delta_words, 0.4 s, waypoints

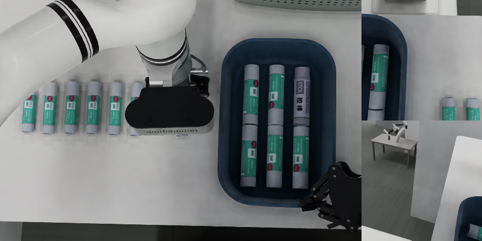R 80 840 33, -81 57 -14, -27 -14 95, 3. L -97 845 182, 0 99 -12, -100 0 2, 29. Camera 903, -11 98 18, 99 12 0

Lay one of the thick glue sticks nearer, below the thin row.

R away 1 cw 1 close 3 L right 44 up 45 near 23 cw 1 open 1
